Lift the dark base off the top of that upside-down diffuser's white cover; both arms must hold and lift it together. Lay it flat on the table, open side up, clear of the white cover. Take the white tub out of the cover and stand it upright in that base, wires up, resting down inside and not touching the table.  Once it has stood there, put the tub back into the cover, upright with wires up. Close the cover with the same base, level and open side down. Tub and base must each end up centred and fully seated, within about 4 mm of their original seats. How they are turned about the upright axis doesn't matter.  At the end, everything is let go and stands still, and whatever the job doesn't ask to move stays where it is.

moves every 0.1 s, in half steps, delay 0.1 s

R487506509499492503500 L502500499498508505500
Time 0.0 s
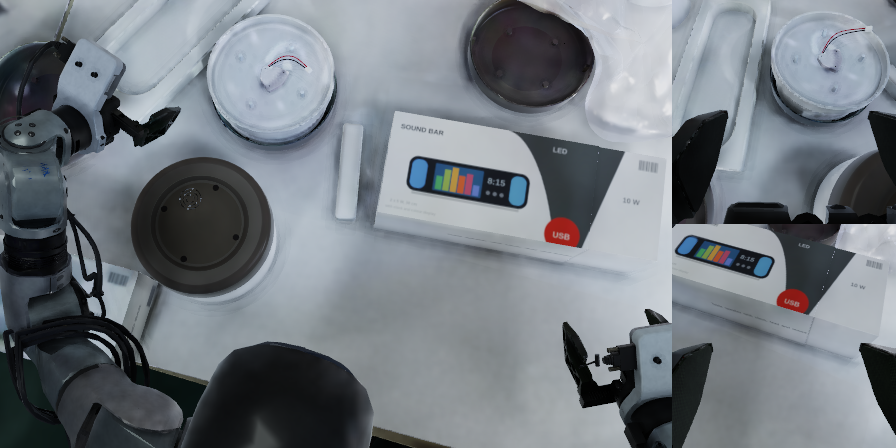C578 R572687270489559580599502513082e560683207 L449693338550561561580495440082e427680271

R475512521499482507500 L501502497499516512500
R456518533501470511500 L498506492496526518500
R446522538502464512500 L494508489496532522500
R435522540502460512495e504500516 L483510486494534526500
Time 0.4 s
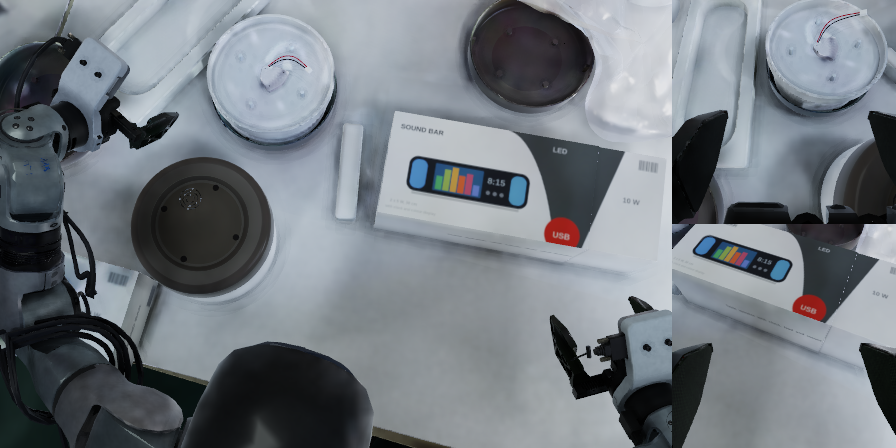C578 R568690274478558578597505523082e560684209 L449693337552566555573500432082e425677271

R431522540502458512495e506498519 L479516482491534525500
R426520540503456514494 L468516479491530525500
R426520540506458515500 L463518474490528524500
R424522537506458515495 L460514472493528520500
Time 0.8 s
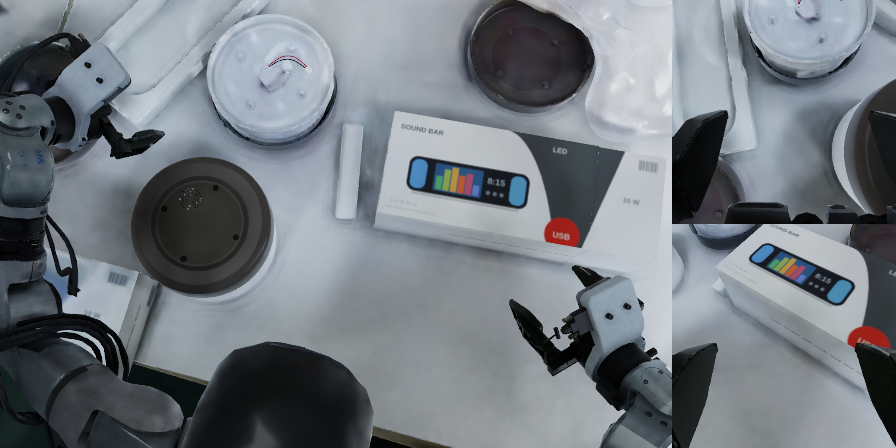C578 R556694280455555571588512546076e561685213 L445696333552575541557505418082e423672271

R422522536505456513500 L459514470492526515500
R447514524502470508500 L472508481496516509500
R446516522504472507500e503496523 L474504482499516507495e485478485
R438516524507468508500e502498529 L470506478501518506495e483476482
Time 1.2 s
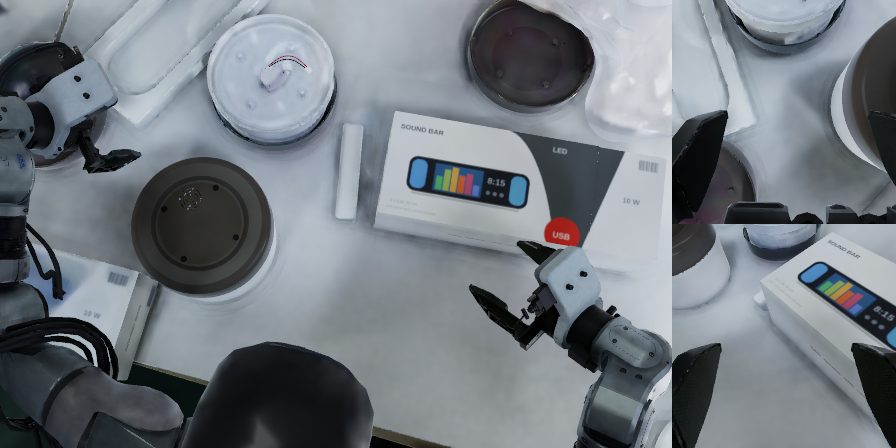C578 R545698286437549560575517564072e560687219 L440698329550581530545505411081e421669269

R444508523507472508500 L480506479501516502500
R442510523506472506495 L484504484502516499500
R434512525507468505495 L481502481503516501500
R442510523507472505500 L477498483503512501500
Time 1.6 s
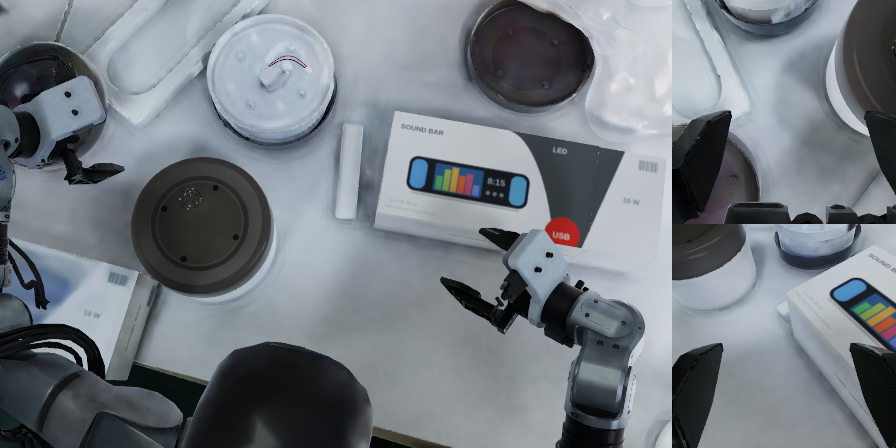C578 R535700290426545550563519576069e560687223 L435700325551583525535506407077e418667267

R442512520508472502500 L476500481504512500500
R434512520509468504500e492498543 L475502479504514500500e489482483
R440506519508472502500e494494540 L479502482504510500500e490480485
R436508516508470502493 L482504480504512498500
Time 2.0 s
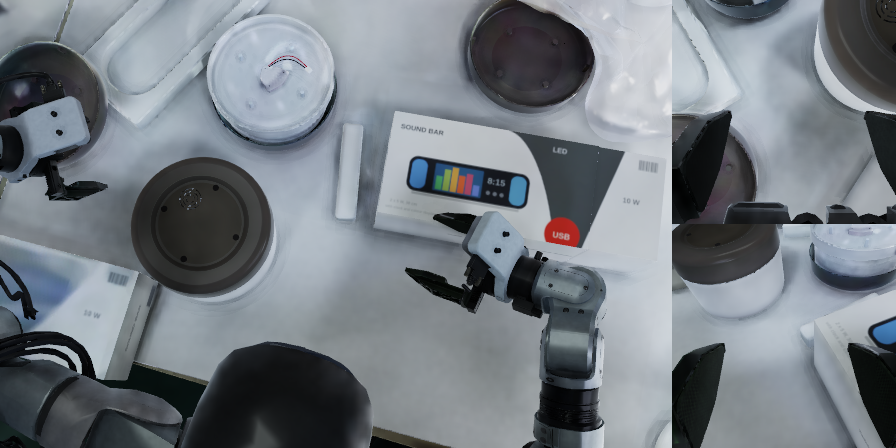C578 R525703293417541538548517586068e557688231 L431701320551583521527507404077e417666264

R429508520511470503493 L483514473501512497500
R434508520511470503500 L480508476502510499500
R437512518511472499500 L488506474500512496495
R430514518512472496500 L494506472500512491495
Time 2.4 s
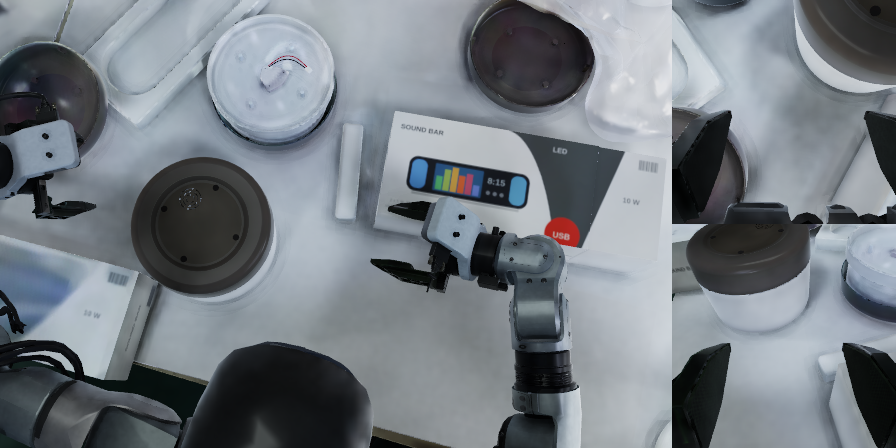C578 R513706296411538526533514593062e553688238 L428705315552584516520506402076e415665262

R429514516512472496500e472490549 L495510471500512491500e494490489
R432518514512474496500e473486547 L505510468500512487500e493488488
R439520513510476497500 L512510468499512485500
R440516512510478497500 L516508471498508483500
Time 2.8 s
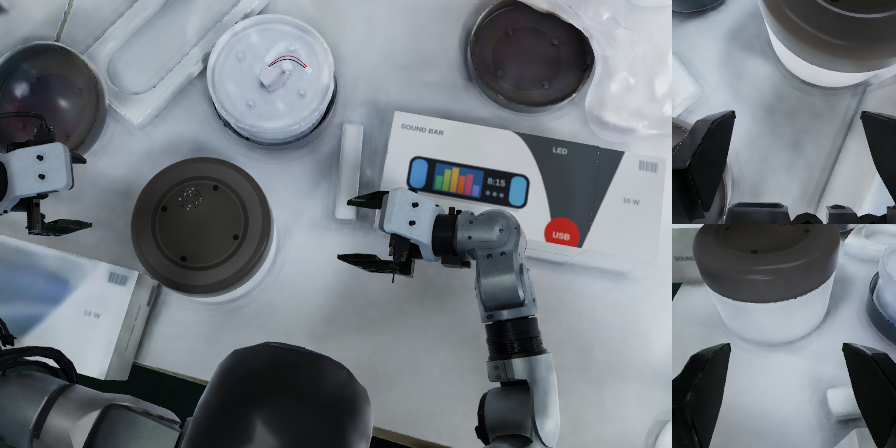C578 R502710299409539513518509598062e548687246 L428707309558581509511503401073e415664260

R454512511509482495500 L514504479499506485500
R470506507507488496500 L509498488500504491500
R475504504507490496500 L509496491501504490500
R477500503507490496500 L508498489500502491500
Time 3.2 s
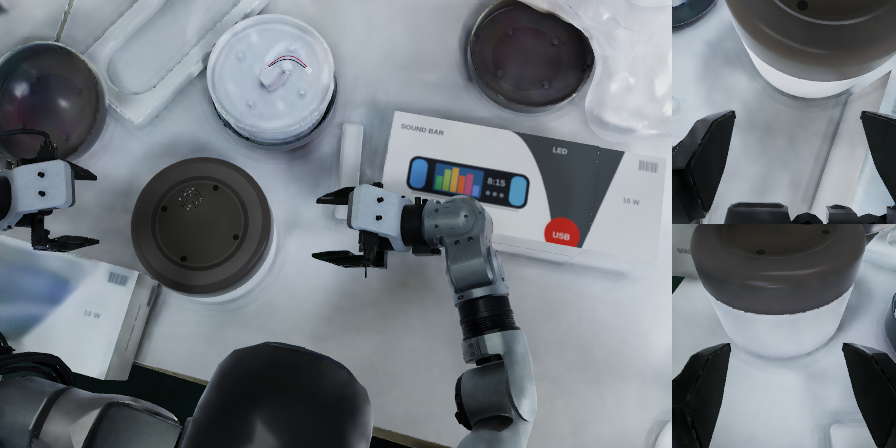C578 R495713300409540507510506599062e543687251 L430709305564577505508500400073e414665258

R473498505508490498500 L509496491500502491500e499488498
R478498505508492498500 L507496492501502493500e500484500
R480496504506492499500 L504498491499502494500
R480494504505492497500e493484517 L504502491499500494500
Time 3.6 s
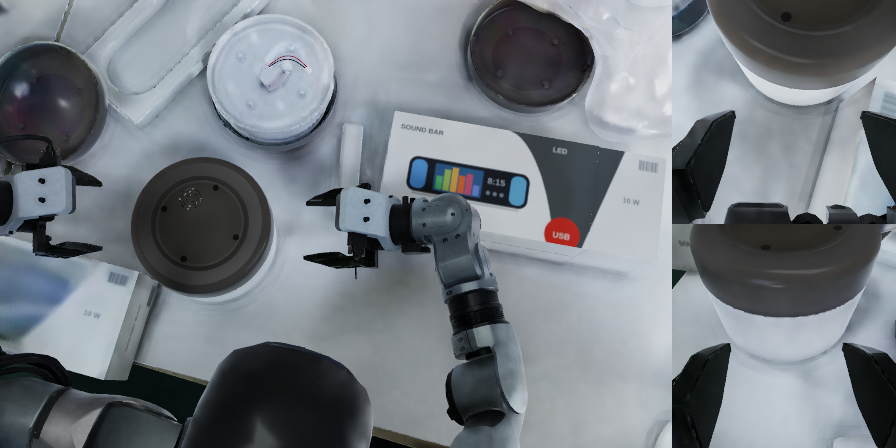C578 R492715299409542504506505600062e541686252 L432709303567574503505500400073e414664258

R478494505505490497500e493482520 L502500492499500494500
R478494505506492499500 L502500492
R484494504505494502500
R489488506505496502500
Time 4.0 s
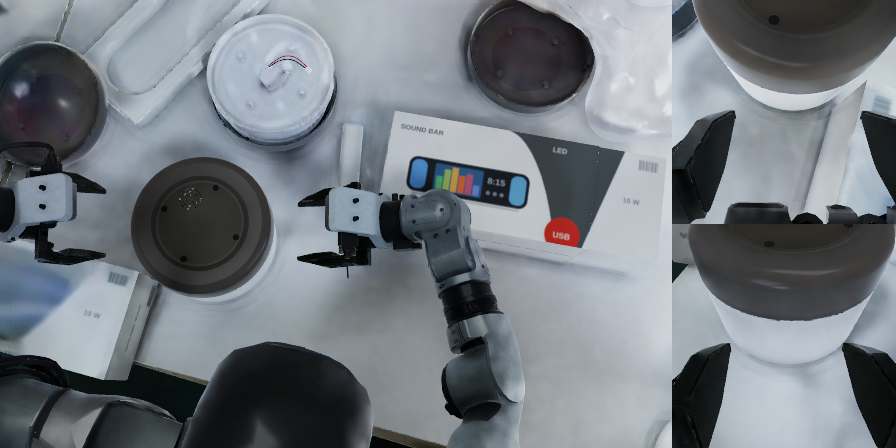C578 R490717299410544501502504600062e540685254 L433709301569572501504498400073e413664257

R491484505505498502500 L499494507
R489484506 L497496506
R489484506505496502500 L497496504
R491486505
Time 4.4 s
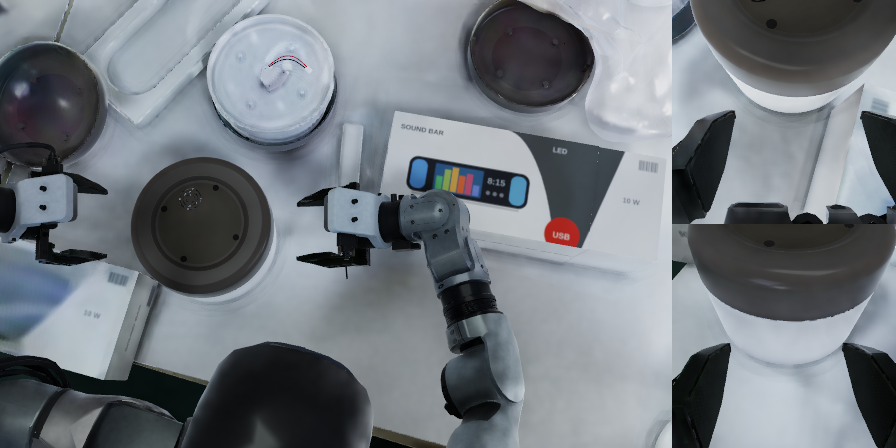C578 R490717300410544501502503600062e540685254 L433709301569572501504499400073e413664257

R495488503
R496492500
R496494502
hold
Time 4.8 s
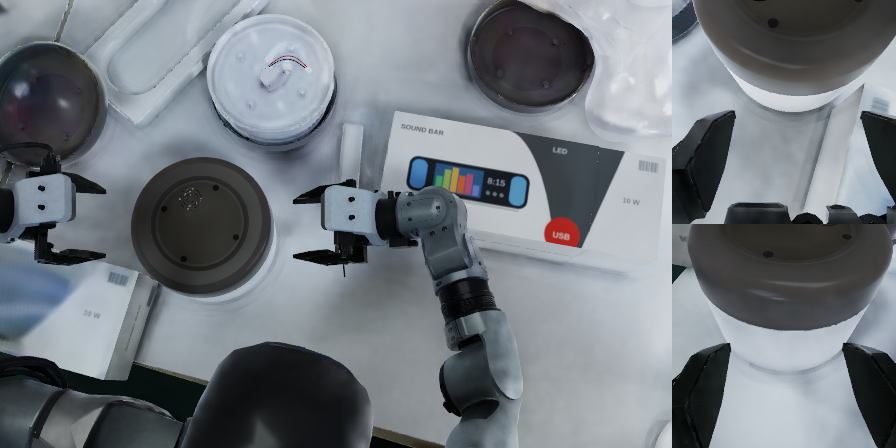C578 R489715300410543500501501600062e539684255 L433709301569572502504499400073e413664257

hold
hold
hold
R494508501499500498500 L505510502500502500500
R488516504500500496500 L514520504499504498500
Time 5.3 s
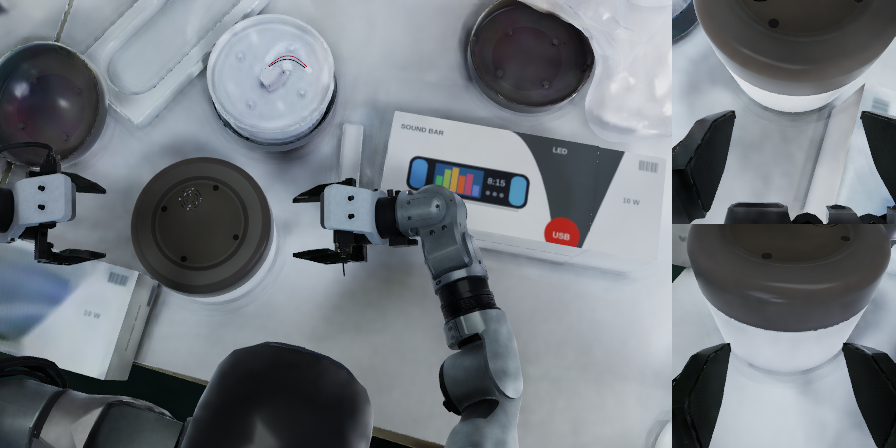C578 R489715300410543500501501600062e539684255 L433709301570572502504499400073e413664257

R486524508500502491500 L516530500498506501500
R487528509501502488500 L512538493495506503500
R485522506501502493500 L515536494496506505500
R481516503 L519536494496506502500
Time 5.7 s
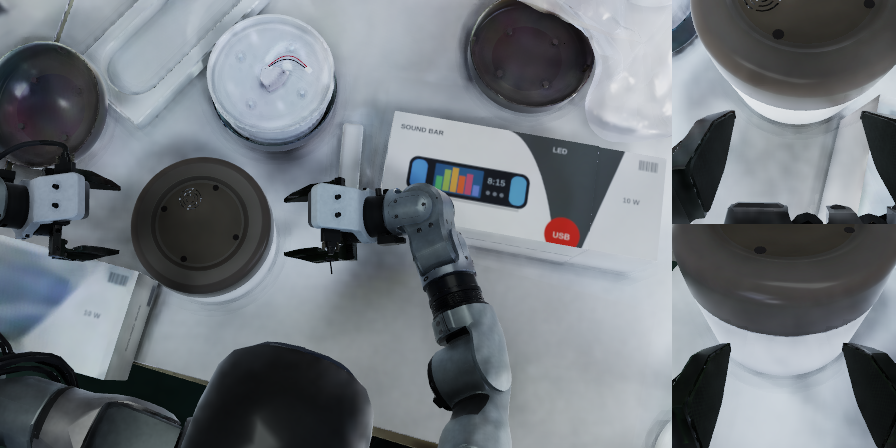C578 R486718301411546500501502600062e536684257 L437712303571570501501501400073e414667258

R482510501 L517530493496504505500
R484506500 L517524493e503498505
R483500498502498499500 L515514494498504501500
R478496496501496502500 L518506495
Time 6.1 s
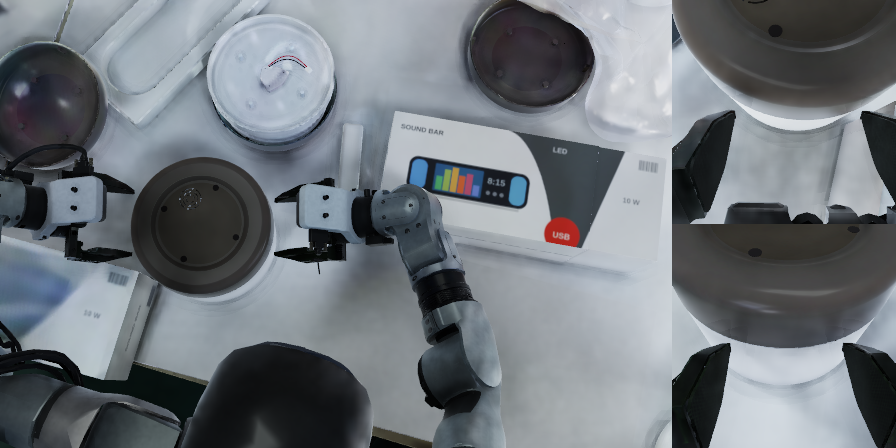C578 R483719302411546501502501600062e534684258 L439716303570571500500500400073e415669259

R479494495501496502485 L519500497501504493493
R483494498503496501485 L517498498499504494493
R484478495502494504491 L513484500502502495500
R481464494504494507500 L513470500502502495500
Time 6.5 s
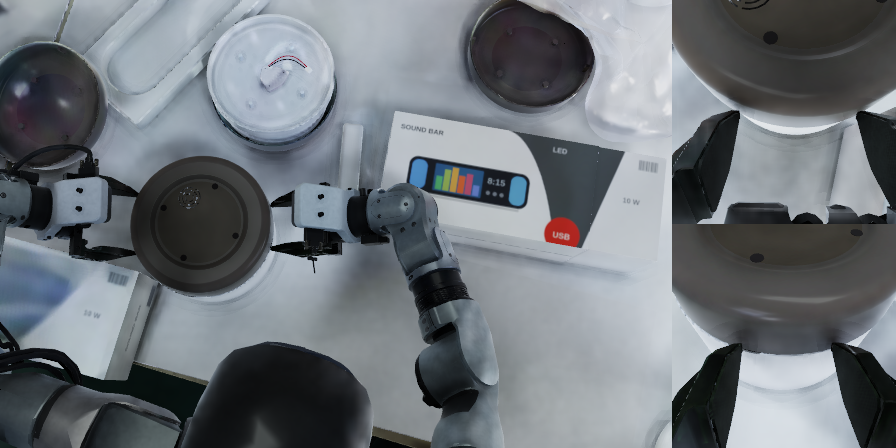C578 R482719302412547501502502600048e533683258 L440716302570571499499500400067e415668259

R481448494505494509500 L513454500502504495500
R481440494505494509500 L514448501502504492500
R485438492507480508500 L513444500502502487500e499456503
R489440492508470507500 L512442501501502486500e502458504
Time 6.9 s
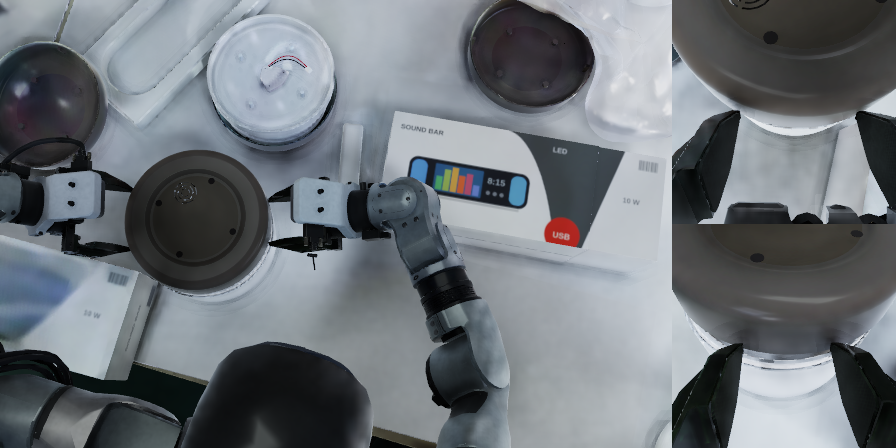C578 R482712302411546500500500600048e535682258 L440709302570571499499500400067e414663259

R489456492507474505500 L513458502502502487500
R487478489504484507500 L512482501501500490500
R484488491501492506500 L510494501503500494500
R482488492503494505500 L508496502503500494500
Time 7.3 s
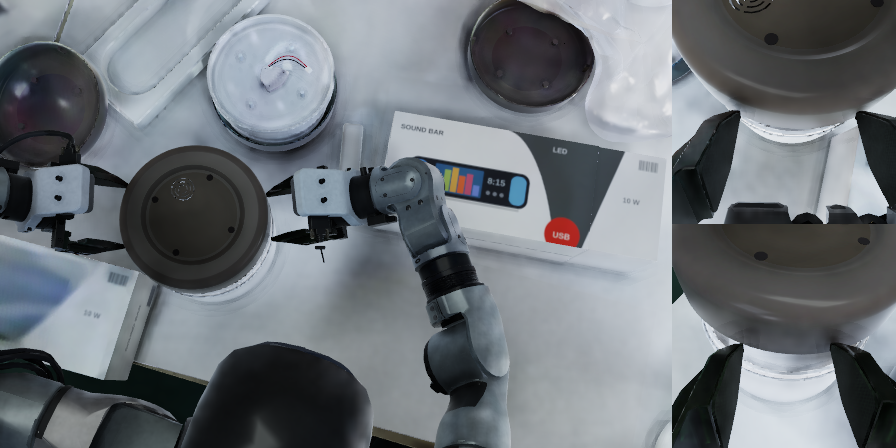C578 R482707302411546492490498600047e535679261 L440704302573569498498499400067e414658259

R483488493503494505500 L509496504504500495500
R483488493503494505500 L509496504
R484490491503494505500 L509494504
R484490491503494505500 L508494502
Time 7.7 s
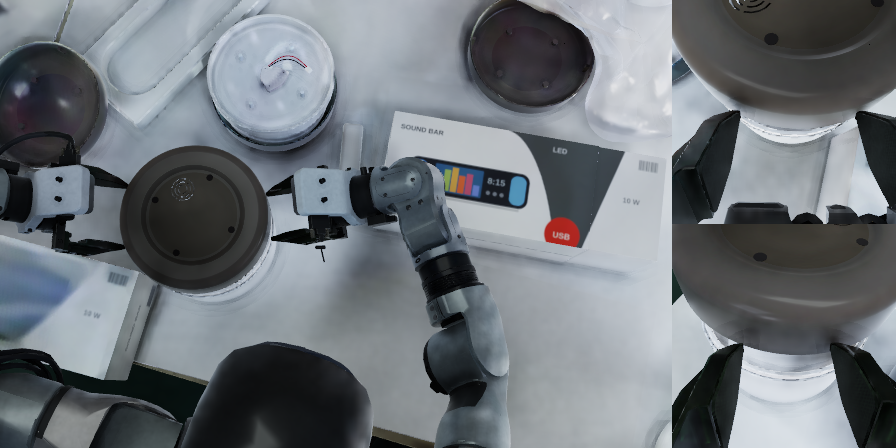C578 R482707302411546493491498600047e535679261 L440704302573568499499500400067e414657259

R484490491503494505500 L508494502
R485492492500494504500 L509496504
R485492492500494504500 L507494505
R485492492500494504500 L507494505
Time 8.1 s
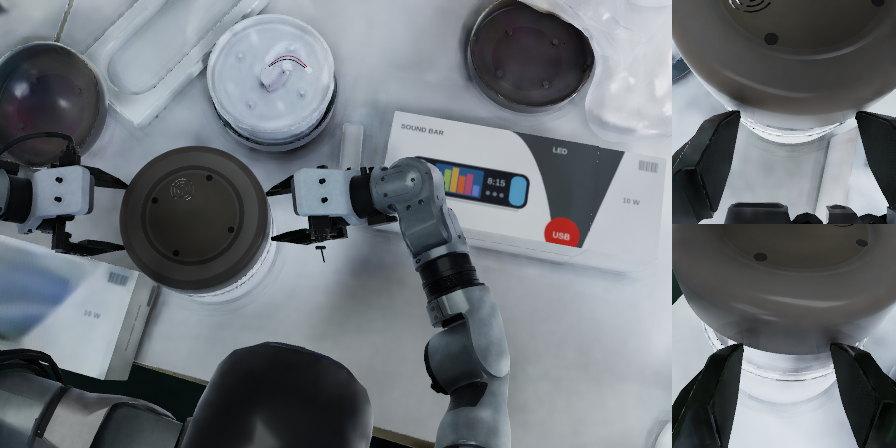C578 R482707302411546493491497600047e535679261 L440704302573568499499500400067e414657259

R484490491503494505500 L506496503
R482490492503494505500 L506496503
R482490492503494505500 L506496503
R484492491503494505500 L506496503
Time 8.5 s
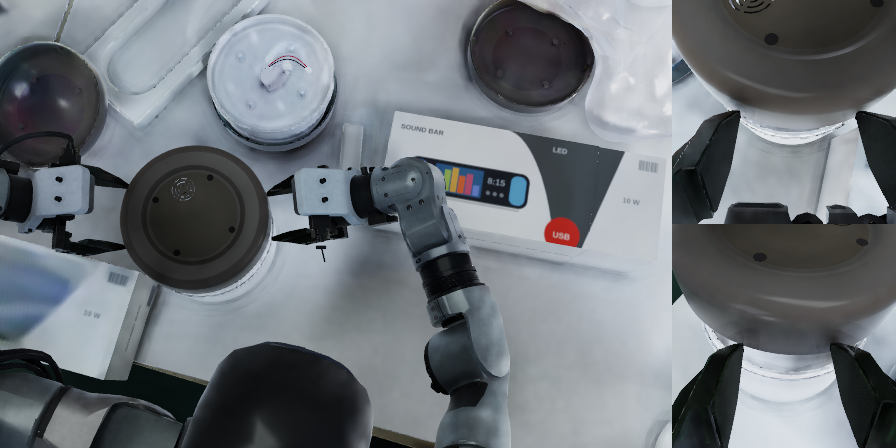C578 R482707302411546493491498600047e535679260 L441704302573568499499500400067e414657259

R484492491503494505500 L506496503
R490488490512492505500 L514492501502502492500
R498486488521490505500 L521486497500504487500
R510490481533486502500 L536482492498506483500
R519494476539482501500 L545480487498506483500
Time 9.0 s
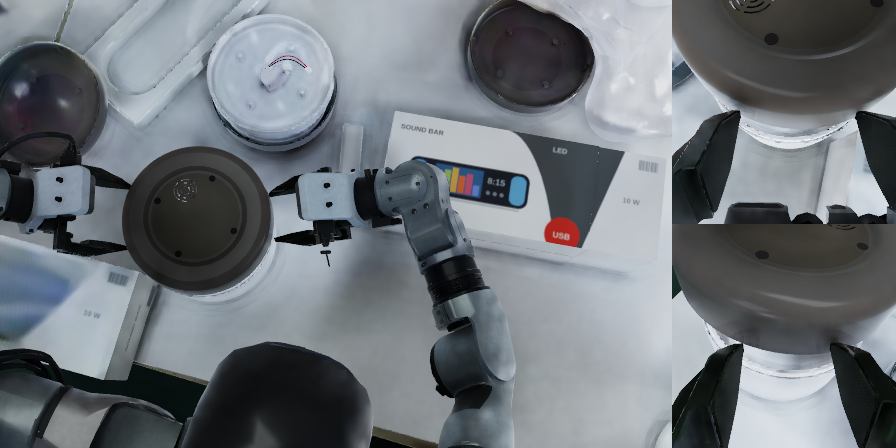C578 R484706302411545494489491599047e537680259 L442703301575566497498499400067e414657259

R530490475541484505500 L557480483493502479500
R536484478538488507500 L565476485489498472500
R530480488532498512500 L564476488482490467500
R518476495525504516500 L554480491476482468500
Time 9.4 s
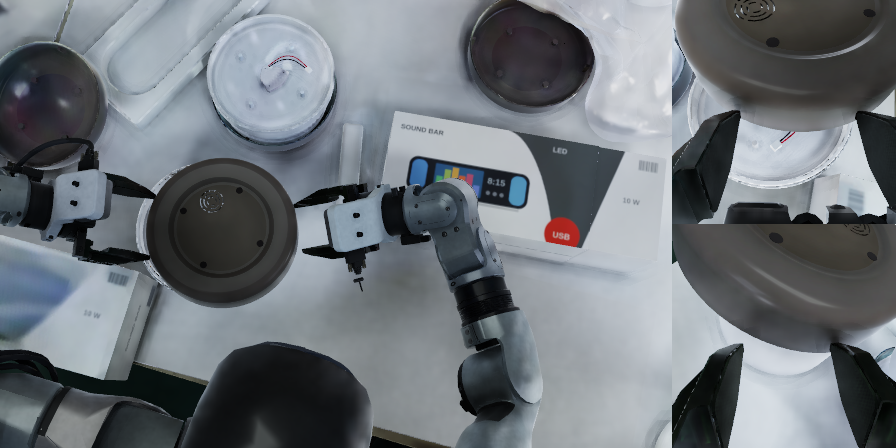C578 R492707299411546499484472595047e544682254 L450700298582557493496492400067e414655259

R513476500518512520500e525508475 L552484490474478469500
R513474500512514523500e524508473 L553480494476478468500
R520478498505518527500 L561478494477478467500
R521480497501520531500 L563480495480476468500
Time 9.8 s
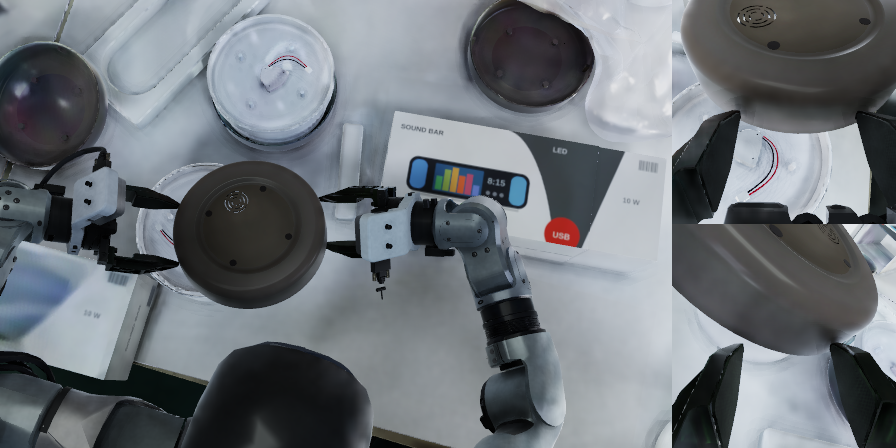C578 R498705300408538514499464593047e550684249 L458699295591541495505475403067e414655258

R524474498500520534500 L566480496481476465500
R526472497501520536500 L566478496481476465500
R527472495502520533500 L566478496479478466500
R525474491504518532500 L561484492476480468500
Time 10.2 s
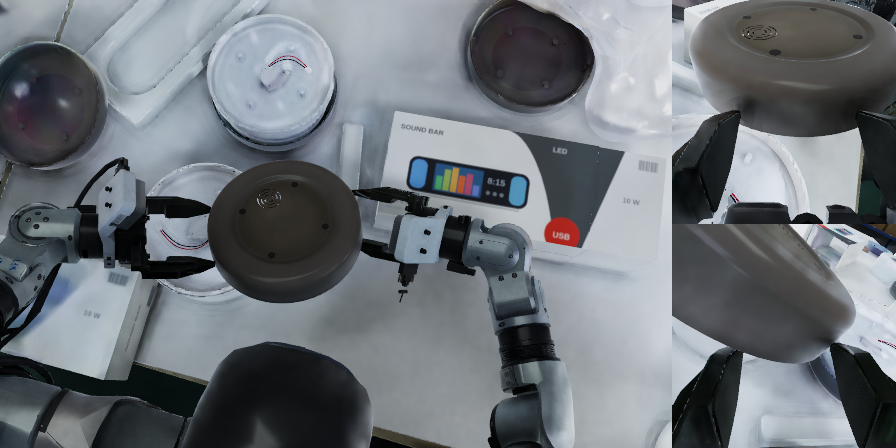C578 R506703302407522531523468592047e552687242 L469696294597522504513462409067e413657257

R524472489506516528500 L561484490474480469500
R523472488506516528500 L560486488472482470500
R524474485505516527500 L561486487471484472500
R524474485507516526500 L561488487469484472500
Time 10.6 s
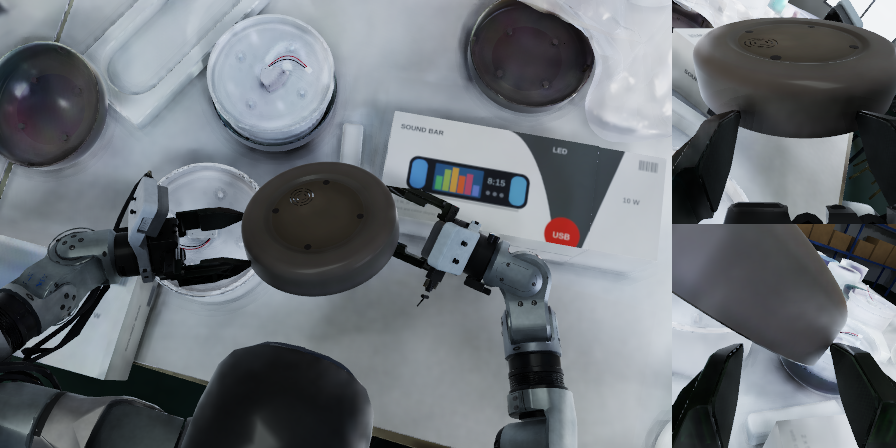C578 R514699303412506548545474585047e553690235 L479693293599505514514446417067e413663255

R524474485509514525500 L559490484467486472500
R524474482509514525500 L557490483467488472500e509566479
R524474482509514525500 L557490483467490472500e514568479
R526474481508516523500 L557490483466492475500
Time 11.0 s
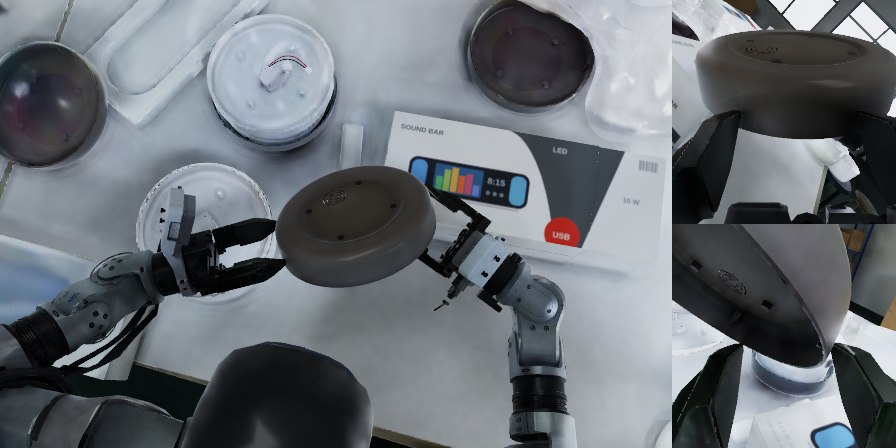C578 R522695303422490562563480575047e553692230 L488691291597490524510429431067e414673252

R527470483510516522500 L559488484466494475500
R525472484511514521500 L558490482464496476500
R522474486513514520500e478518480 L556494481464498476500
R519480485512514523500 L551496481466498480500e537560480
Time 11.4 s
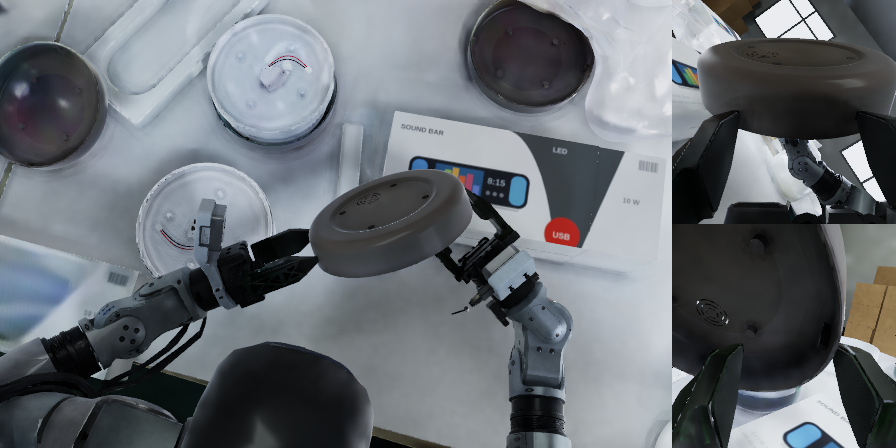C578 R530690303437475573577489563048e551694225 L498688290593479532500416446067e418684250

R513486486513512525500 L543500483471500484500e537554476
R508488489518512524500 L538502486477500487500
R509494491514512522500 L541504487474500487500
R516496491509512516500 L545506487471500484500
